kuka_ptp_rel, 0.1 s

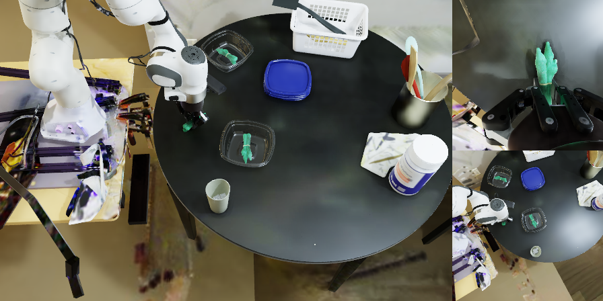R joints 4 12 -7 -155 10 162 121, 375 -33 14, -7 0 -100, 73 -68 -5, 23. Camera 464 -888 1241, 2 51 -86, 100 -4 -1

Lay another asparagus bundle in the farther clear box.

PTP_REL {A1 0.50, A2 -2.02, A3 -0.72, A4 -0.31, A5 -1.17, A6 -1.68, A7 0.84}
GRIP(0.0)
